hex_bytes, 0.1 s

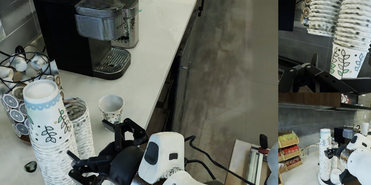R -103 433 351, -70 21 68, -67 16 -73, 88. Camera 763, 0 66 75, 100 0 0

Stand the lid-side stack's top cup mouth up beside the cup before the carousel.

7BF8648018AA772833004
